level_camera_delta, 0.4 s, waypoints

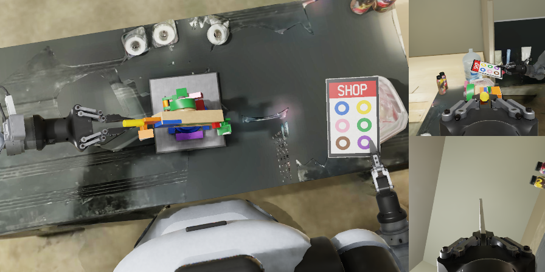R 396 1238 184, -29 -23 93, 22 93 30, 8. L -151 1062 199, 94 31 15, 15 4 -99, 15. Camera 1500, 0 99 16, 100 0 0

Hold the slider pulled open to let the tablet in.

R477449501513486486492 L485487498501500500485
